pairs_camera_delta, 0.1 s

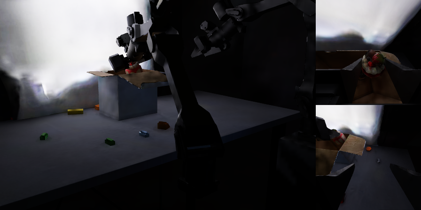R 168 -200 1275, -59 49 65, 66 -17 73, 86. L -103 -160 1271, -21 31 93, 86 -40 32, 49. Camera 330, 0 -97 -23

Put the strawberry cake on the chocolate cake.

R: position x=+0 y=+0 z=+0 grip=-1 | L: position x=-1 y=+8 z=+5 rotation rx=+0.0 ry=+1.1 rz=+0.2 grip=-6
